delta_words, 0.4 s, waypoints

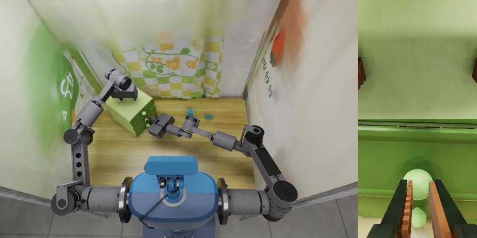R -196 1108 589, -73 45 52, 58 -1 82, 10. L -302 997 670, 1 98 21, 100 -1 -2, 68. Camera 1232, -2 88 47, 100 2 0

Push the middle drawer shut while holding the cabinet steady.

R left 3 away 2 tipaway 0 close 1 L right 0 tipaway 0
